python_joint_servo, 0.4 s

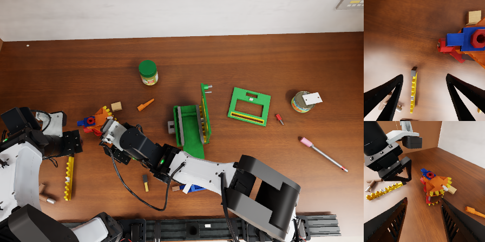R joints 62 117 69 22 0 0, 275 251 124, 44 79 -43, 87 -49 -1, 61. L joints 32 84 54 -45 6 21, 265 393 93, 29 5 -96, 18 -98 0, 78. Camera 67 31 785, 36 0 -93, -2 -100 -1
right.servo_j([1.075, 2.036, 1.210, 0.386, 0.001, 0.003])
right.gripper.move(0.061)
left.servo_j([0.553, 1.468, 0.942, -0.778, 0.098, 0.369])
left.gripper.move(0.078)

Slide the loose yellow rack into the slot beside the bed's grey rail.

right.gripper.move(0.062)
left.servo_j([0.786, 1.345, 0.727, -0.606, 0.287, 0.656])
left.gripper.move(0.075)
